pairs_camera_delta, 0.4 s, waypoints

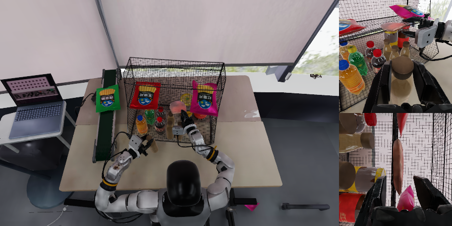R 68 4 1084, -34 -72 60, -5 -63 -78, 37. L -94 119 975, 62 -54 57, 78 51 -37, 26. Camera 1129, -1 -55 -83

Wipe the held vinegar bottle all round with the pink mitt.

R: position x=+34 y=+42 z=-24 rotation rx=-3.8 ry=-6.5 rz=+6.1 grip=+1 | L: position x=+20 y=-3 z=+10 rotation rx=-0.4 ry=-1.6 rz=-1.2 grip=-26
